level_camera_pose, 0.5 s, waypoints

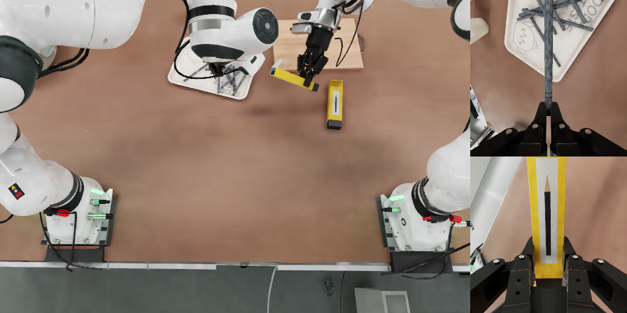R 219 914 605, -31 48 -82, -43 70 58, 30. L -91 793 609, -43 81 40, 9 48 -88, 7. Camera 1028, -1 94 35, 100 1 0
R555728401469548418457570558030 L477698402457581540509548412007

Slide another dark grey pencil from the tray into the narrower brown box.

R555728401469548418457570557000 L485683399454574549475542413000
